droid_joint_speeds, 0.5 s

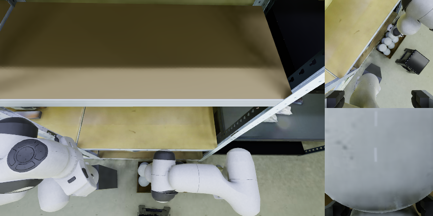R joints 10 86 -7 -122 -6 186 43, 81 -168 -326, 10 -37 -92, 99 9 7, 78. L joints 9 -77 -3 -154 -2 79 25, 33 224 442, 2 -2 -100, -81 -59 0, 78. Camera -23 -48 1092, 41 0 -91, 2 -100 1

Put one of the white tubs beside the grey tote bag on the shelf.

[0.00, 0.00, 0.00, 0.00, 0.00, 0.00, 0.00, 0.00, 0.00, 0.00, 0.00, 0.00, 0.00, 0.00, 0.00, 0.00]
